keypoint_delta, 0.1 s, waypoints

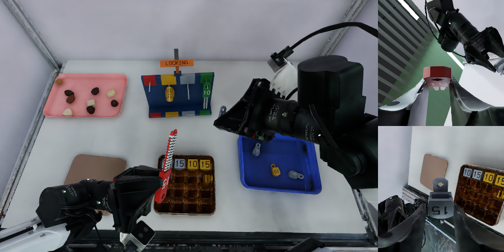R 77 390 231, -62 53 57, 72 68 15, 31. L -49 381 104, 92 -35 -16, 37 69 62, 26. Camera 737, 0 87 49, 100 0 0

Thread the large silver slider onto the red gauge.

R482459487495466505445426505 L500500500491482483510517515
